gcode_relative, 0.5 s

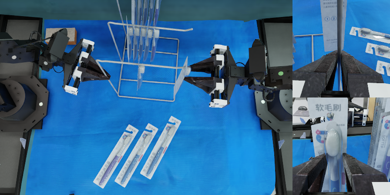R 24 -82 253, 9 100 -3, 100 -9 -1, 19. L 44 135 179, -26 -93 -26, -97 26 2, 2. Camera -162 28 768, 24 -1 -97, 0 -100 1

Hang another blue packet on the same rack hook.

T1 G91 G1 X1.1 Y3.5 Z-1.2 A-0.1 B-0.2 C-0.2 S5.8
T2 G91 G1 X0.0 Y0.0 Z0.0 A0.0 B0.0 C0.0 S0.0
